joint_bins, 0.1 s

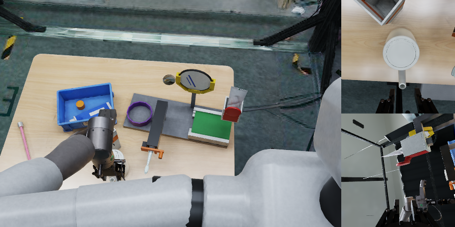R joints -8 28 -43 -68 103 36 64, 274 -26 170, 49 79 38, -18 51 -84, 22. L joints -85 102 125 -120 -114 47 36, 186 424 124, 0 -1 -100, 11 -99 1, 36. Camera -147 225 1115, 49 4 -87, 8 -100 0

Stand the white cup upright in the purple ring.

128 128 128 128 128 128 128 80 129 127 129 128 128 128 128 133
